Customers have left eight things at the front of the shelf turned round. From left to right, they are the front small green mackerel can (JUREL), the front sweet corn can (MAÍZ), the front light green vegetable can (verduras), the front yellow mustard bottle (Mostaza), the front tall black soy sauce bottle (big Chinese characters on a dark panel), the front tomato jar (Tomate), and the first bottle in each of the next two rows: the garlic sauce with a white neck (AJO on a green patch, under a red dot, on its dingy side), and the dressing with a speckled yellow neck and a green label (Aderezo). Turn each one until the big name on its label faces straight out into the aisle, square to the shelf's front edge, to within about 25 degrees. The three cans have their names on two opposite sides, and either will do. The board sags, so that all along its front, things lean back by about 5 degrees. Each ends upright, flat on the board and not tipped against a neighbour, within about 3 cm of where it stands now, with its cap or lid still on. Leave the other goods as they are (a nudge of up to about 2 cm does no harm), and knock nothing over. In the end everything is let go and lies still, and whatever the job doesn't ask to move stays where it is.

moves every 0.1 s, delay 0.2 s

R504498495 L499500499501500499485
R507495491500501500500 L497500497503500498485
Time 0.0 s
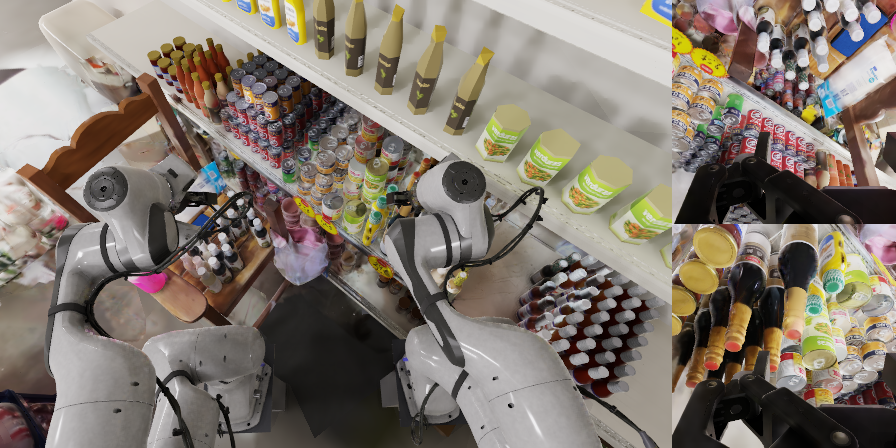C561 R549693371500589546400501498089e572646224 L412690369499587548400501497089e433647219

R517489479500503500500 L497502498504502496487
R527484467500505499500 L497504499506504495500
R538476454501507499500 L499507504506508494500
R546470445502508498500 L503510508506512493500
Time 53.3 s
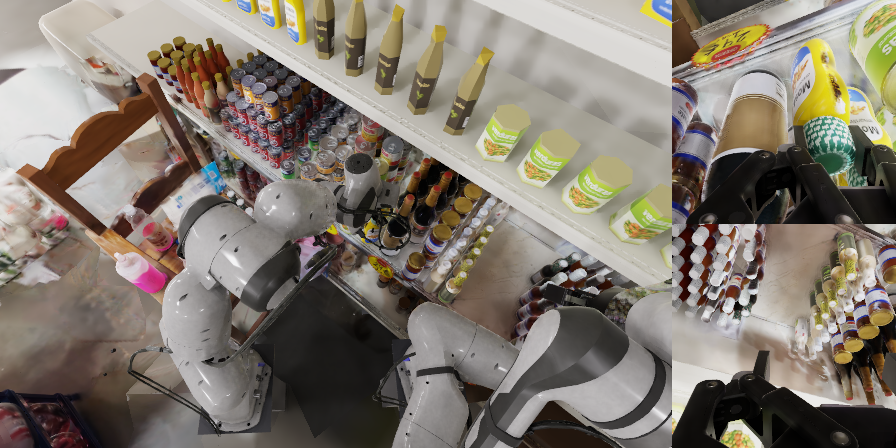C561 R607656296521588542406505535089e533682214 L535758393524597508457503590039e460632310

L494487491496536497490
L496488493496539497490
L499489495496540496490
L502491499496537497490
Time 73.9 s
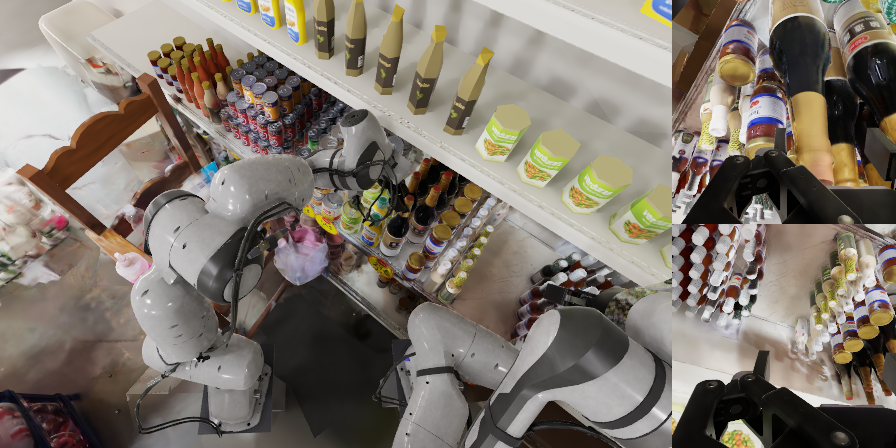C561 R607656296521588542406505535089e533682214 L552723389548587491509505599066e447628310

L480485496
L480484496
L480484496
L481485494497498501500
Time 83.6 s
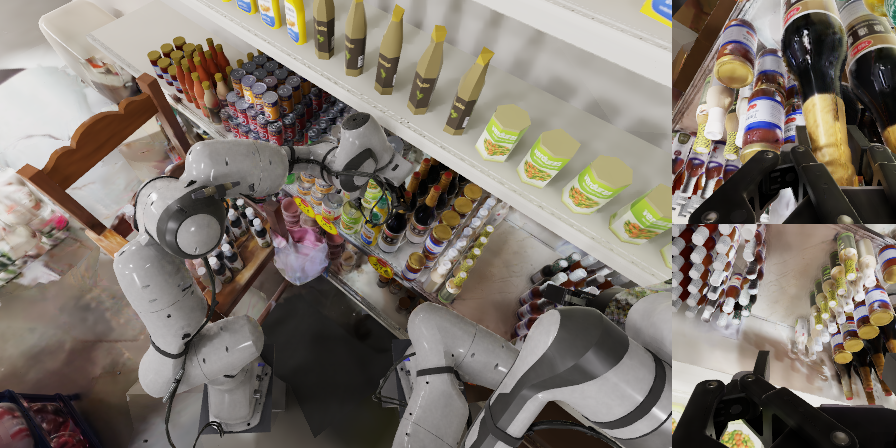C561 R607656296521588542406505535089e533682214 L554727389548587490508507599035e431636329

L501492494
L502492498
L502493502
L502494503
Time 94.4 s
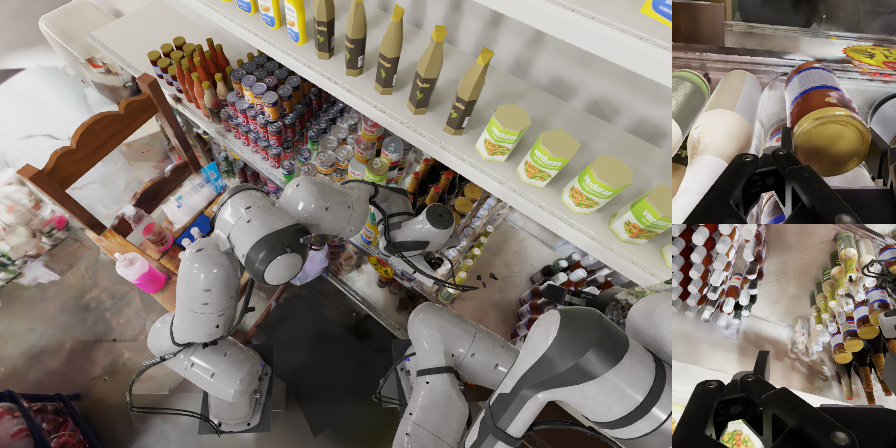C561 R607656296521588542406505535089e533682214 L566768361505599509420499560057e466642323

L493492497
L496492498
L499494500
L500497501
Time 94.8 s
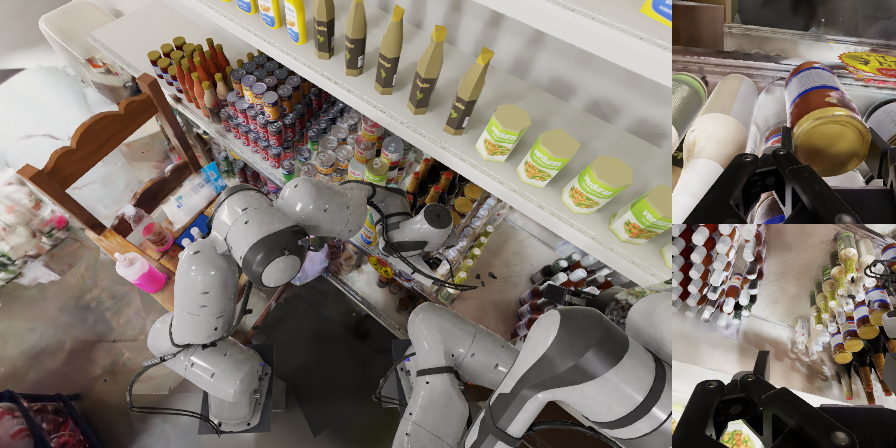C561 R607656296521588542406505535089e533682214 L564766360505599509419499558057e465641321

hold
L501502501
L501502501
L502502501
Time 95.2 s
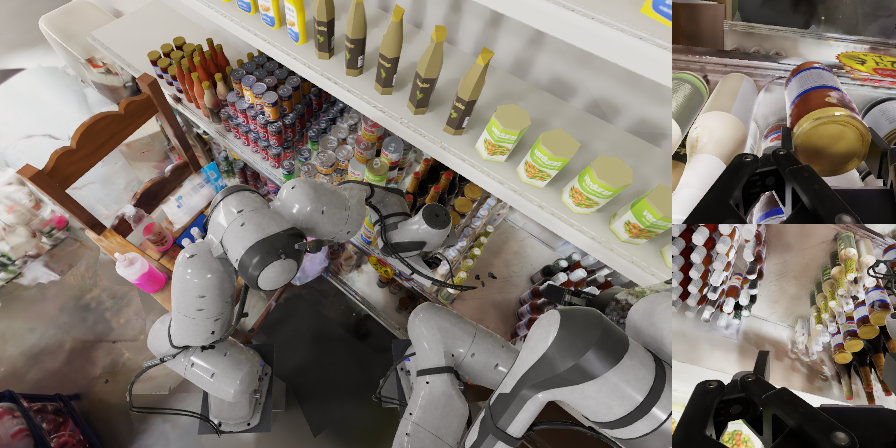C561 R607656296521588542406505535089e533682214 L564766360506599509418499558057e464640320

L502502501
L503502500
L503502500
L503502499
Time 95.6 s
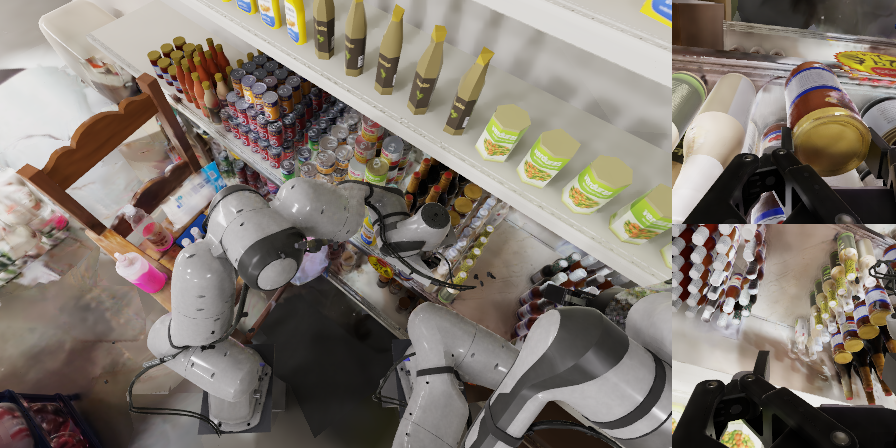C561 R607656296521588542406505535089e533682214 L563766360506599509419499558057e464640321

L503501499
L503501500
L503500500
L503500500
L503499500
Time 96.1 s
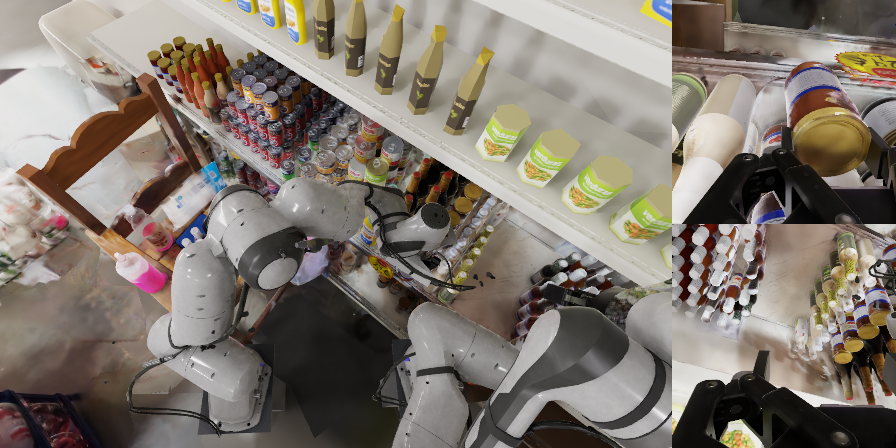C561 R607656296521588542406505535089e533682214 L563766360506599509419500559057e464640321

L502499501
hold
hold
hold
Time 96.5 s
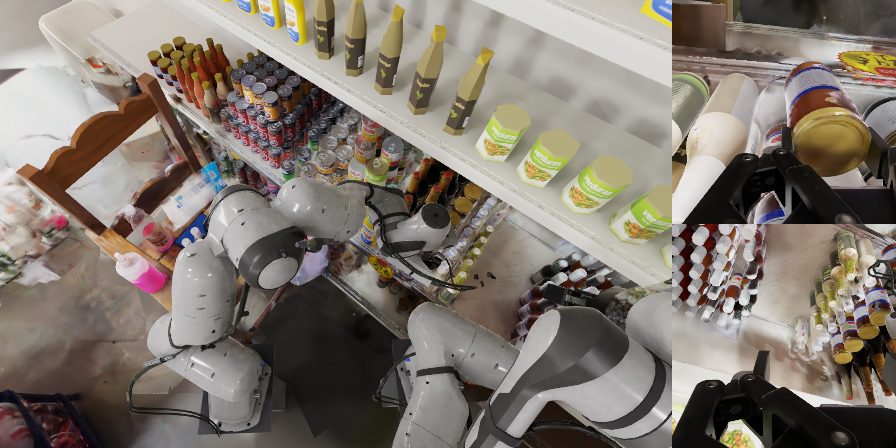C561 R607656296521588542406505535089e533682214 L564766360507599509419500559057e464640321

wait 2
L499501500
L500502500
L500504500
L501506500
L501506501
L502505501
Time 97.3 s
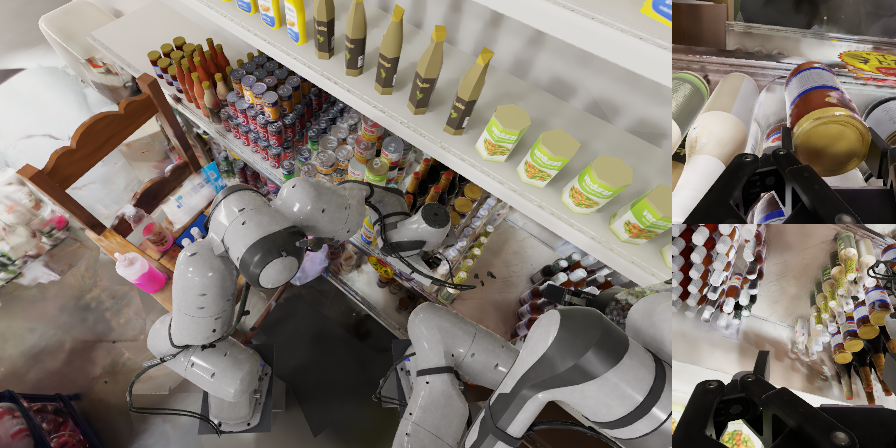C561 R607656296521588542406505535089e533682214 L564767360506599508419500558057e464641321

L502503502501500501514
L501502502502500501513
L501501502502500501513
L500501501502500501508
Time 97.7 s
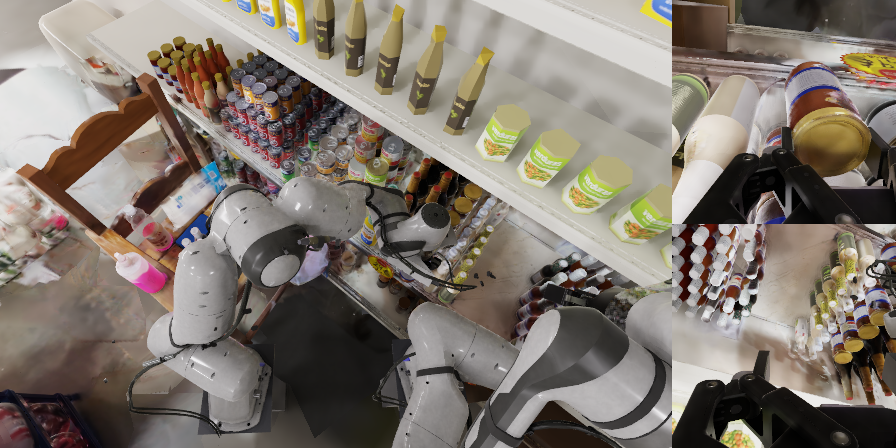C561 R607656296521588542406505535089e533682214 L565768360507600508419501558062e465641322

L498501499
L496499498
L494492497
L492486496
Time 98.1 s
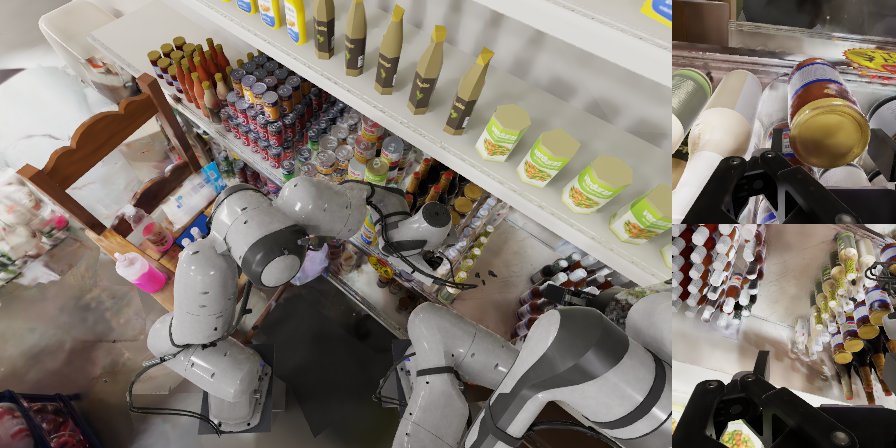C561 R607656296521588542406505535089e533682214 L565767360507599508419501558070e465641322

L488478493
L485472489
L481472485500507501508
L477476483500514501508
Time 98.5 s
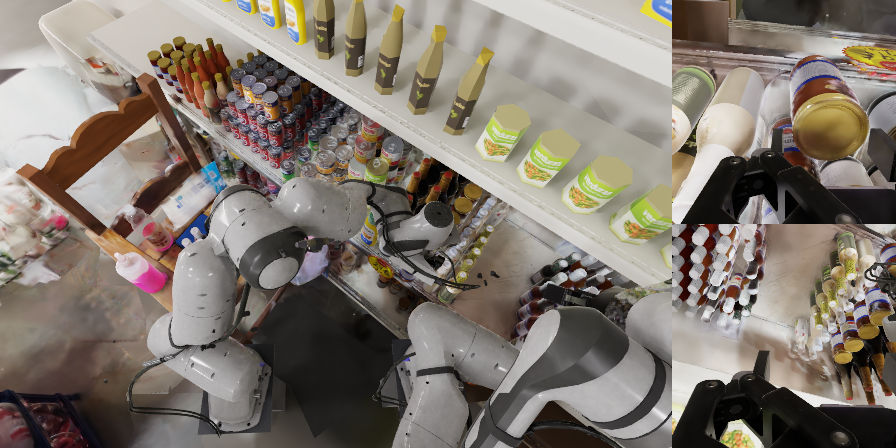C561 R607656296521588542406505535089e533682214 L566763359507599509419501559070e463639320

L475485484499528500506
L475492486499539500500
L478500488498552499500
L481506490497560498500
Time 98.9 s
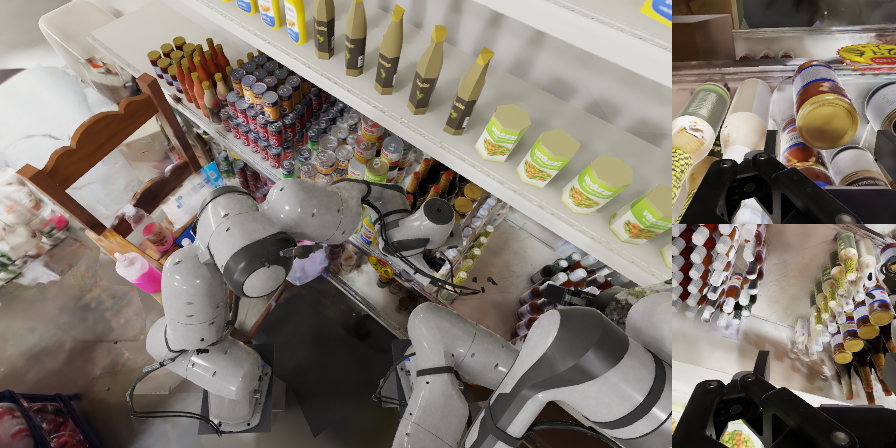C561 R607656296521588542406505535089e533682214 L564756355509599506435501576078e459635317

L485509491497560497500
L489511491497557496500
L492512491496544497500
L494511490496533498500
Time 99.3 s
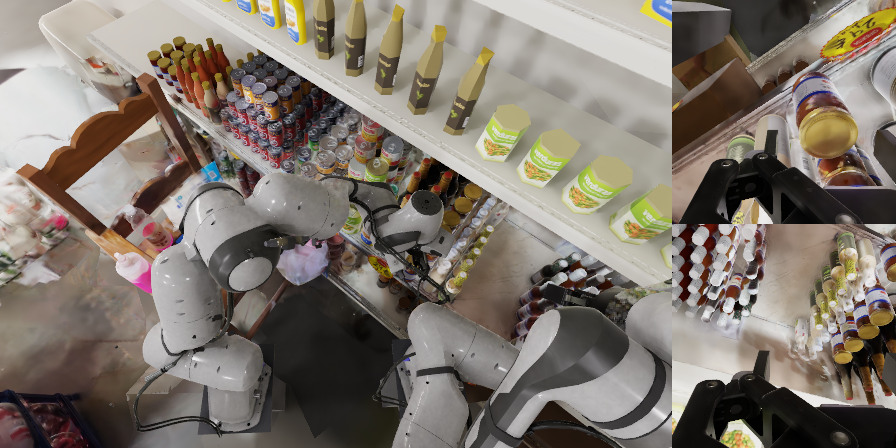C561 R607656296521588542406505535089e533682214 L560755355512599498495503600078e454635320

L495510490497520499500
L496507491497511500500
L496505493498505500500
L495504494498502501500
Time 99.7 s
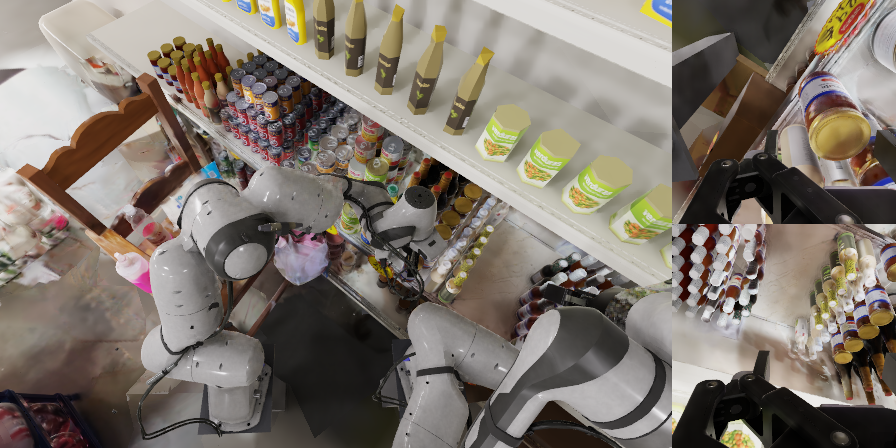C561 R607656296521588542406505535089e533682214 L559757354514599494517504599078e452636323

L495504495
L494505495
L495505496
L496504497
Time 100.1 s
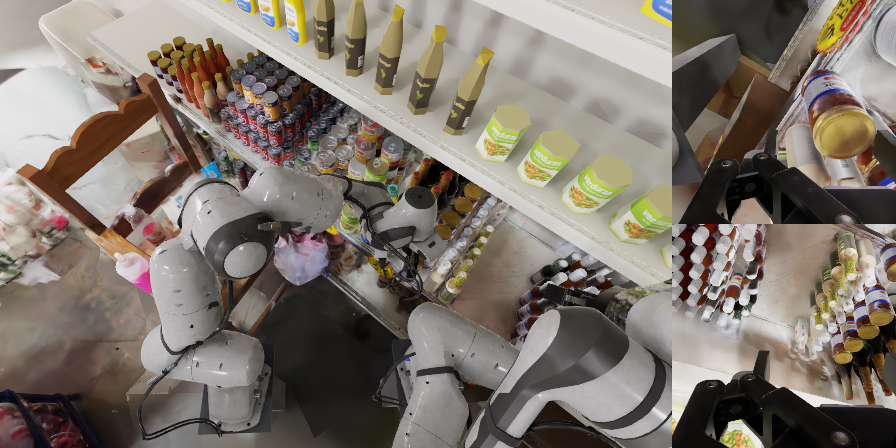C561 R607656296521588542406505535089e533682214 L559757353513599493518504598078e452636323

L497503497
L497502498
L498500498
hold
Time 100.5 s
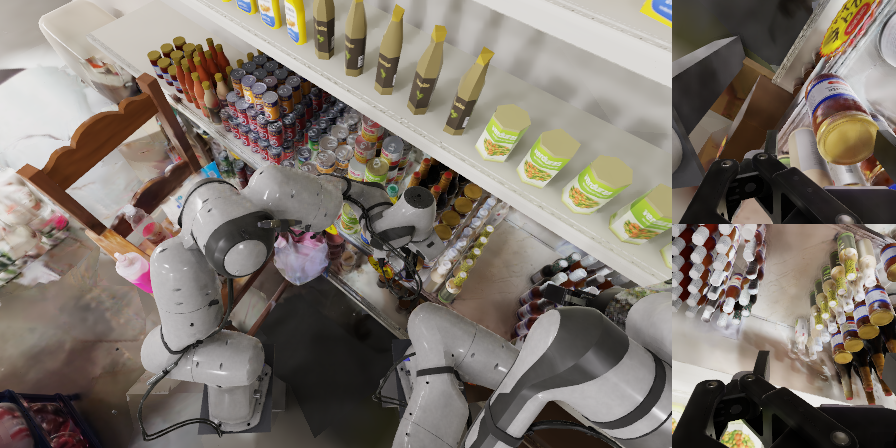C561 R607656296521588542406505535089e533682214 L558758352513599492518506598078e452637324

hold
hold
hold
hold
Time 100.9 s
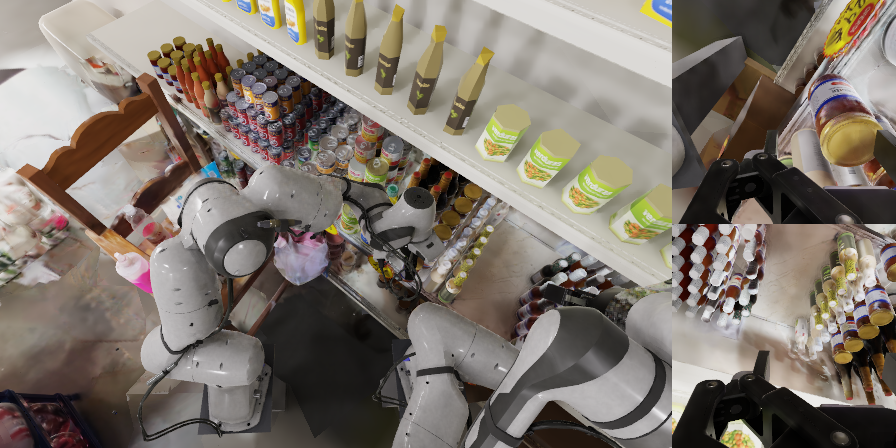C561 R607656296521588542406505535089e533682214 L558758352512599492518506598078e452637324

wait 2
L500499500
L500499499
L502500500
L504502500
L508505504
L512507509
L517510514
L521513518
L522516518
L521520517
L517523514
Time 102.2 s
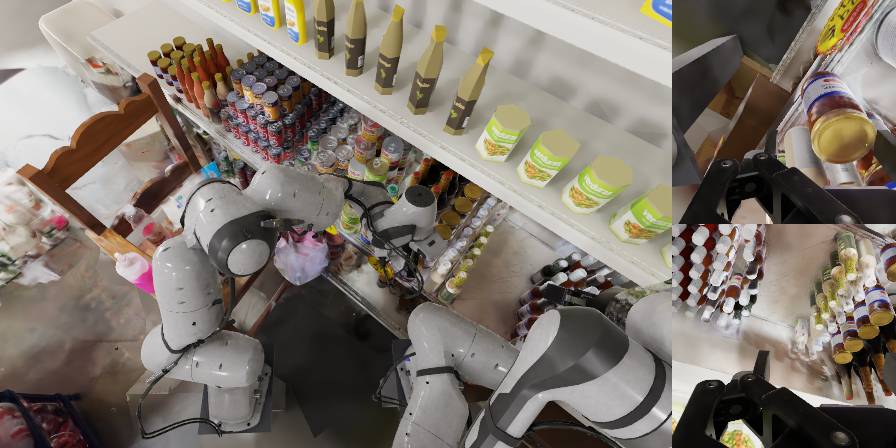C561 R607656296521588542406505535089e533682214 L561759355513599492518505598078e454639326

L514525511
L511524508
L510522507
L510517506
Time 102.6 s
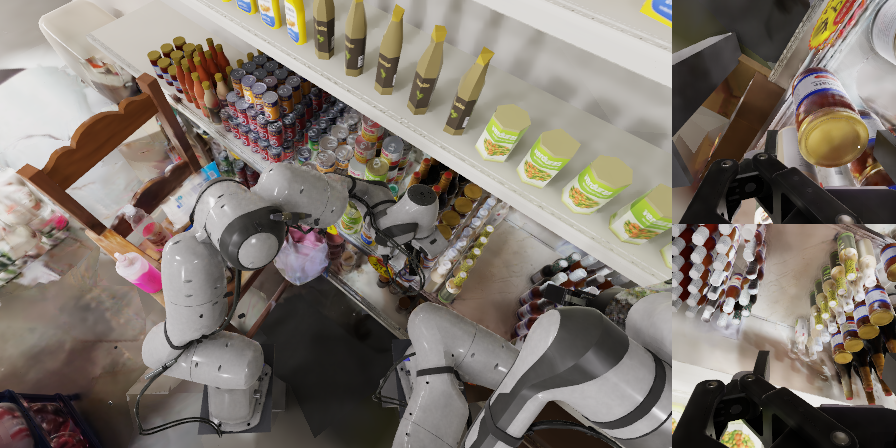C561 R607656296521588542406505535089e533682214 L562764357513599491519507598078e456642329

L511514507
L512511507
L512509507
L511508507502499499460
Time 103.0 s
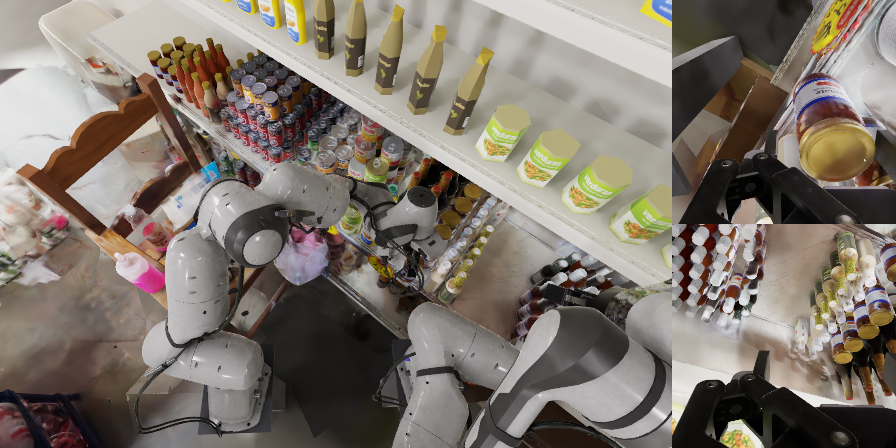C561 R607656296521588542406505535089e533682214 L562766356512599490519508598078e457643330

L511508507502499499460
L511508507502499499460
L510508505501499499460
L506503501501499499460
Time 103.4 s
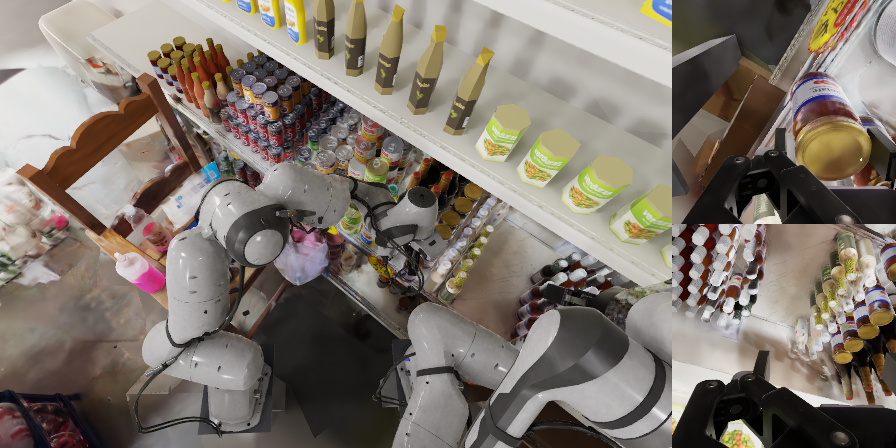C561 R607656296521588542406505535089e533682214 L563767358512599491519506598057e457644330

L501501498501500500460
L498497498501497499460
L497494498502495499490
L497490498504487498490
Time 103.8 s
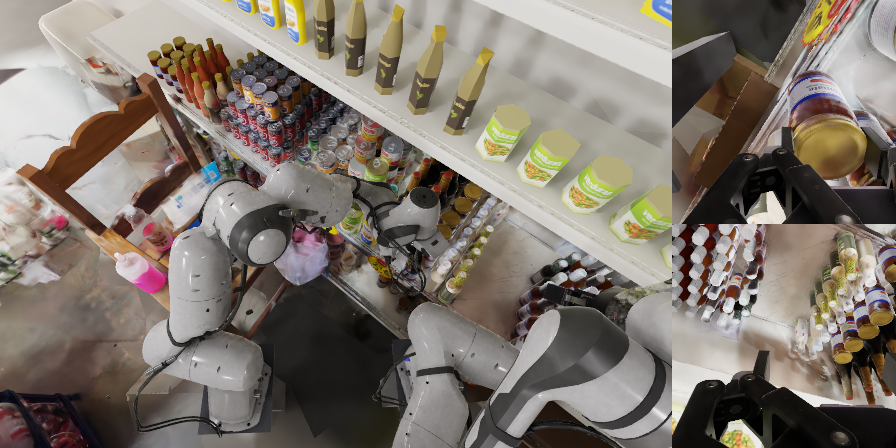C561 R607656296521588542406505535089e533682214 L565767358513599492518505598057e458645331

L495487499505479498490
L492487500506468499490
L490486502506460499490
L489486503505454500490
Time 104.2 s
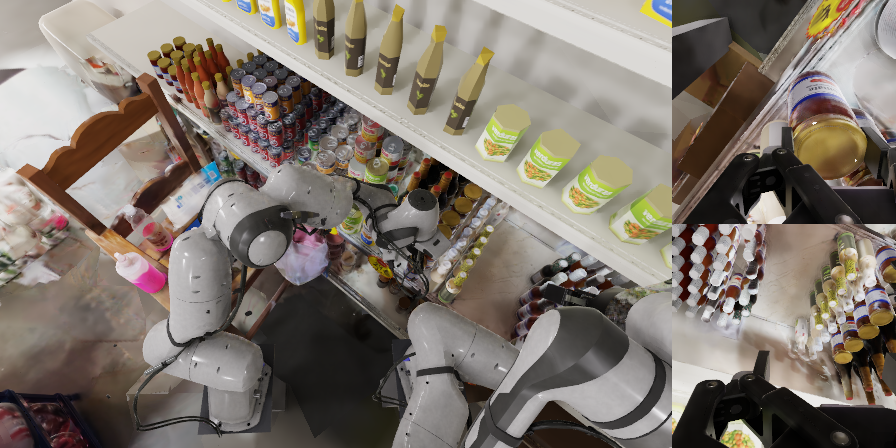C561 R607656296521588542406505535089e533682214 L566767358517599496500504600057e459643329

L489486504504451500490
L489487505503452501490
L491487506503454501490
L493489506502458502490
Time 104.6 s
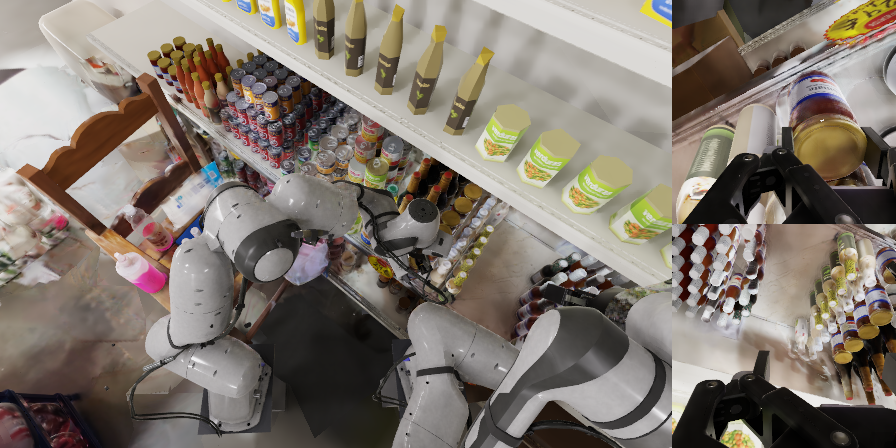C561 R607656296521588542406505535089e533682214 L565767359515599505454502589057e463640322

L494491506500462503490
L494493506499468504490
L495495507499474505490
L496496506499481504490
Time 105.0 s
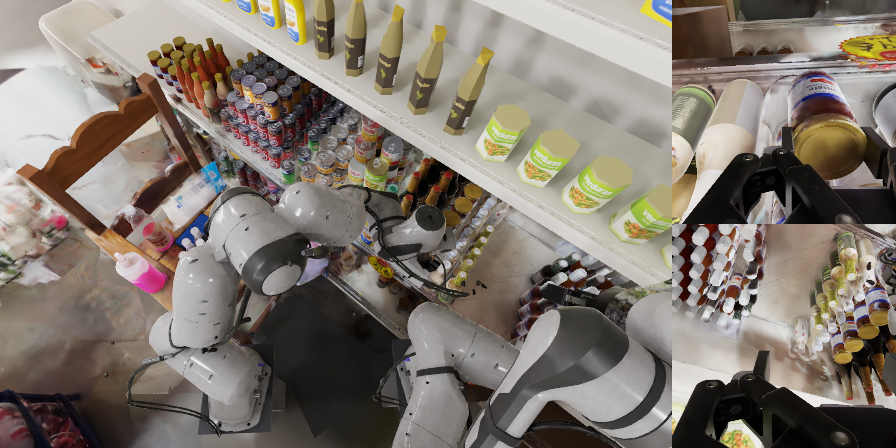C561 R607656296521588542406505535089e533682214 L565767360510599510424501564057e466639318

L498497504498486503490
L499497503498492502490
L499497502498495501490
L498497502499497501490
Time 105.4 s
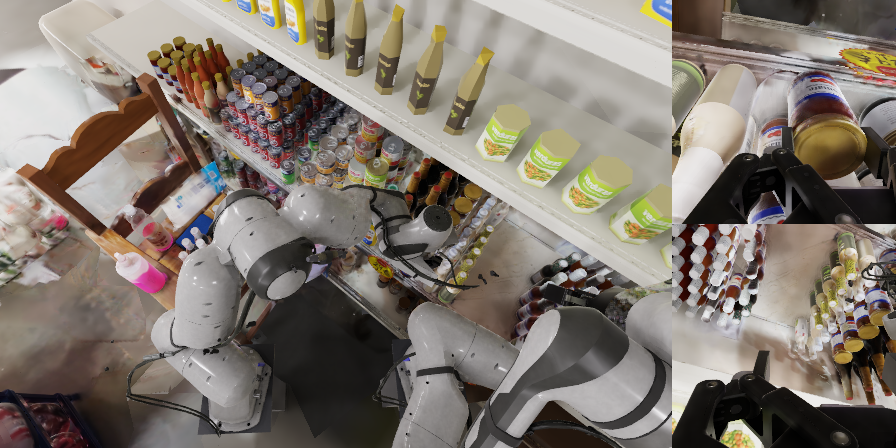C561 R607656296521588542406505535089e533682214 L565767361505599511415499552057e468640317

L498497501499497501490
L498497501
L498497500
L499497500
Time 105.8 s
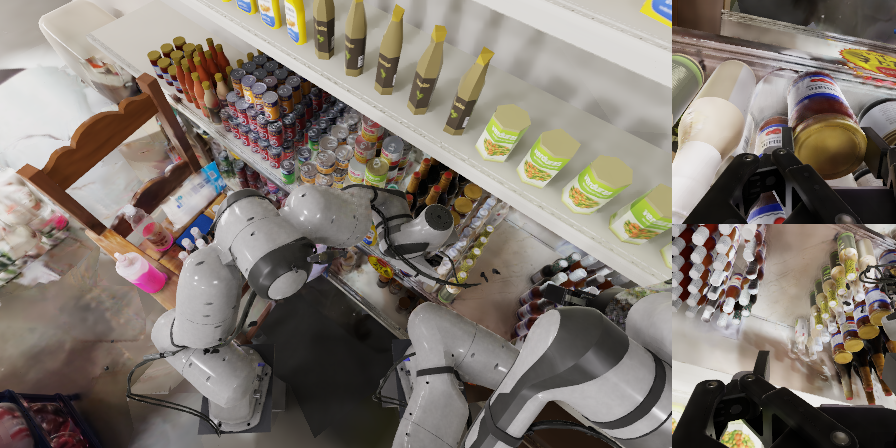C561 R607656296521588542406505535089e533682214 L564767361505599511414498550057e468640317

L499497500
L500497500
L501497500
L501497500
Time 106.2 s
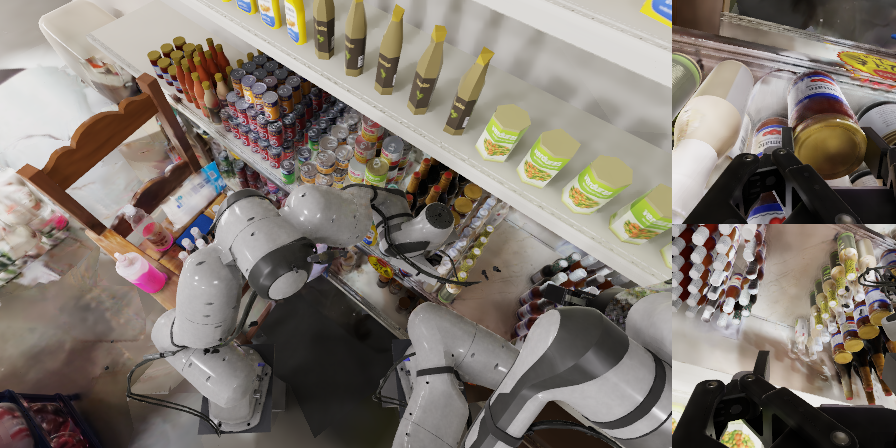C561 R607656296521588542406505535089e533682214 L564767361504599510413498549057e468640317

L501497500
L500497500
L500498500
L499498500
L499498500
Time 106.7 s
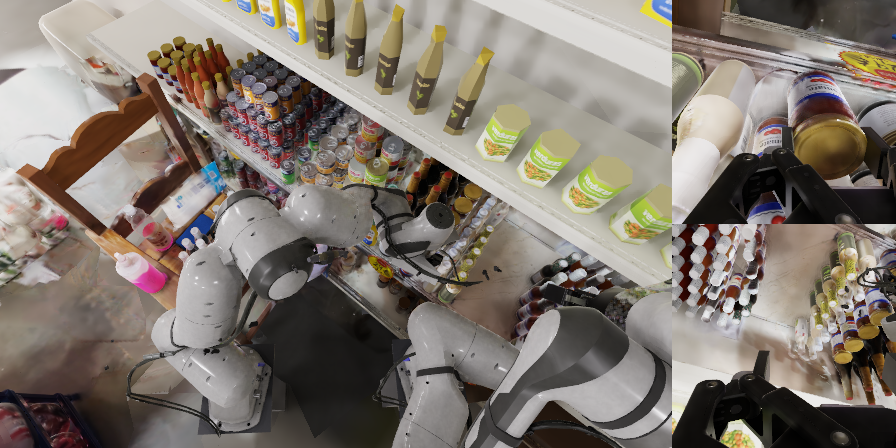C561 R607656296521588542406505535089e533682214 L565766361504599510413498549057e468640317

L499498500
L499498500
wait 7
L499502499
L499503500
L500505500
L500507500
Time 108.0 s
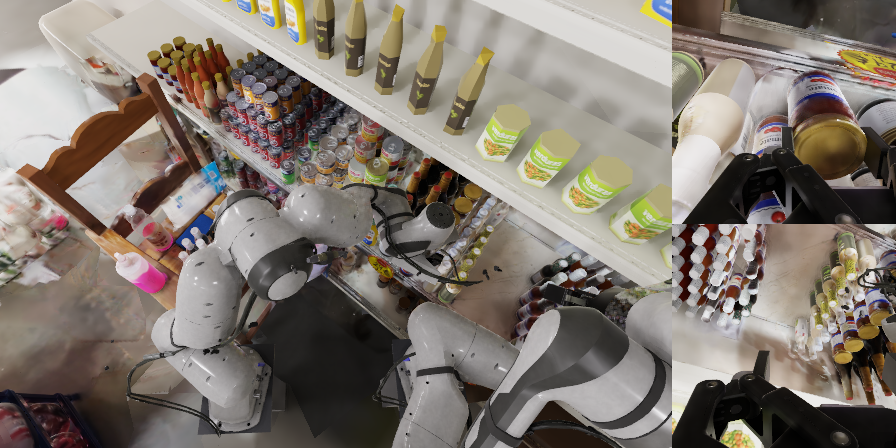C561 R607656296521588542406505535089e533682214 L564766362504599510413498549057e468640317

L501508500
L501509500
L502508501500500499514
L503507501500500499514
L503506501500500499514
L503506501500500499508
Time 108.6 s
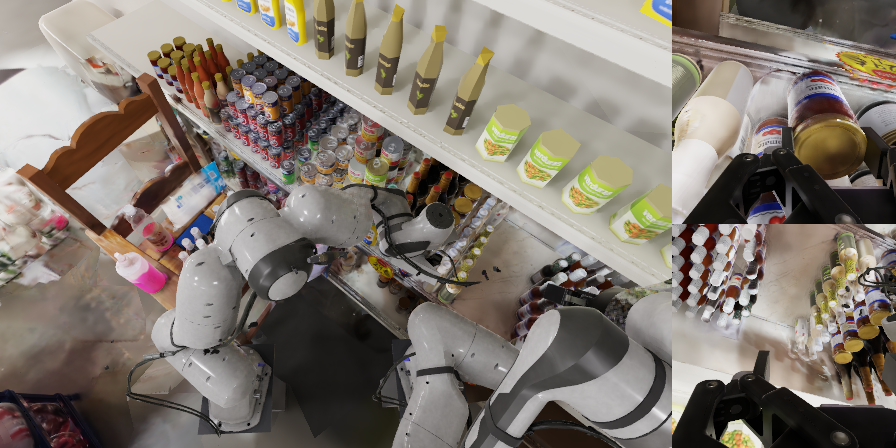C561 R607656296521588542406505535089e533682214 L564767361503599510413498549062e468640317

L503504500
L503502500
L501496498
L499490496
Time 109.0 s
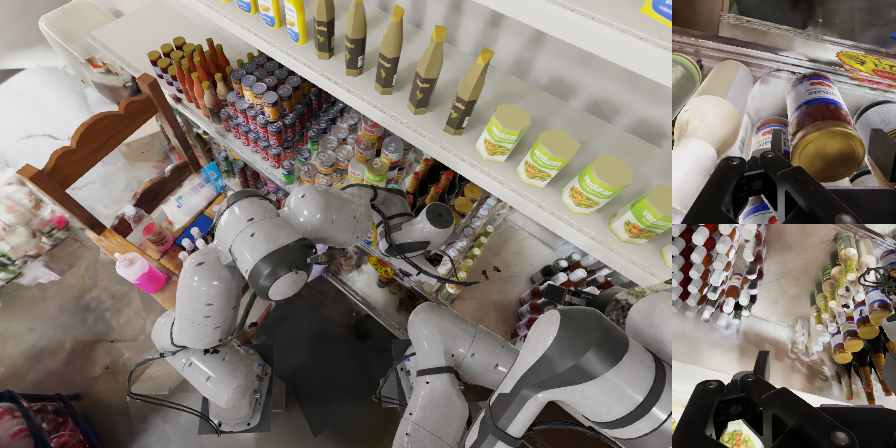C561 R607656296521588542406505535089e533682214 L564766362504599511413498549070e468639316

L496484492
L492480487
L487475480499502500500
L484472476
L485463474499505501472
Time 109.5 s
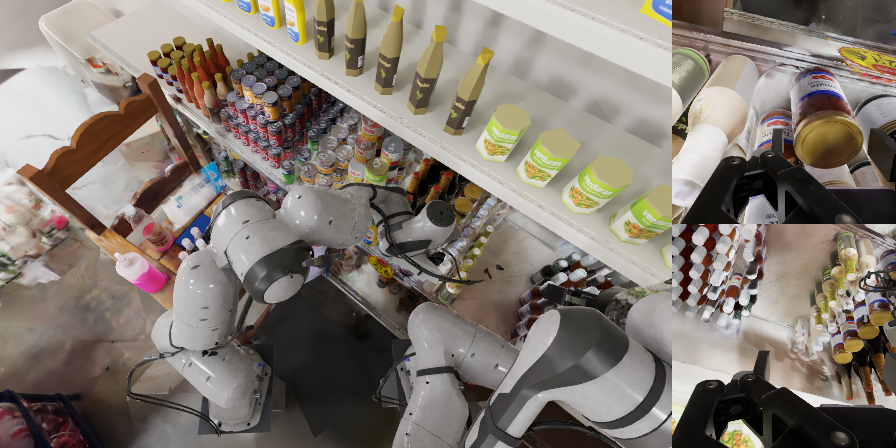C561 R607656296521588542406505535089e533682214 L565761360506599511413499550070e466637314

L488455475500508501472
L499448476500513501475
L508445477500518500484
L522459481500522499493
